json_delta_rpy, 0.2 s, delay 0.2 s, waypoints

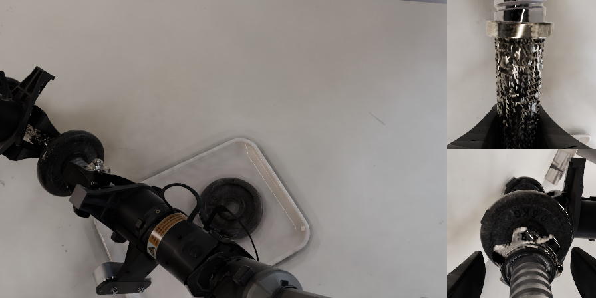R 326 168 106, 54 79 -28, -25 47 85, 68. L 395 262 63, 15 -41 -90, 82 -46 35, 23. Camera 92 -18 647, 48 5 -88, 11 -99 0

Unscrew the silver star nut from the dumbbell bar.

{"right": {"position": {"x": -0.9, "y": 0.0, "z": 0.0}, "rotation": {"roll": 0.2, "pitch": -0.3, "yaw": -0.2}}, "left": {"rotation": {"roll": 0.0, "pitch": -0.2, "yaw": 0.3}, "grip": 0.00}}
